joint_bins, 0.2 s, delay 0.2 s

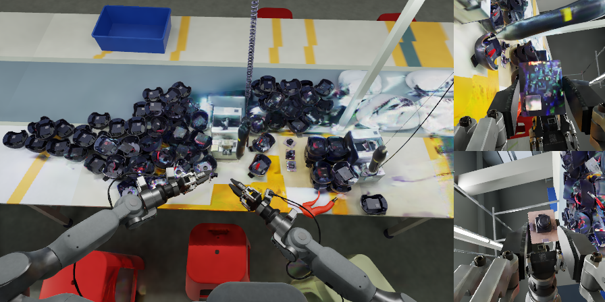R joints -48 42 -19 116 143 2 -7, 475 34 187, 64 77 4, -14 17 -97, 32. L joints -24 -17 87 -106 -152 17 24, 506 117 190, 50 -85 -17, 1 -19 98, 40. Camera 64 43 1148, 49 1 -87, 3 -100 0

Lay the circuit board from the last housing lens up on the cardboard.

128 128 128 128 128 128 128 82 128 128 128 128 128 128 128 71
